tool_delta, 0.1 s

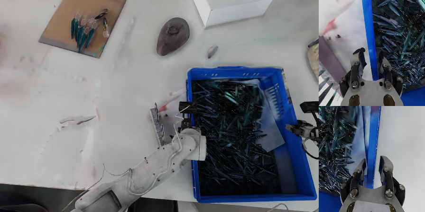R 568 847 214, -19 85 49, 98 16 11, 38. L 139 848 213, 18 85 49, 98 -16 -9, 38. Camera 916, 0 94 34, 100 0 0

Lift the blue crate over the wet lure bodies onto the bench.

R497501508501500501477 L492500506500499499477
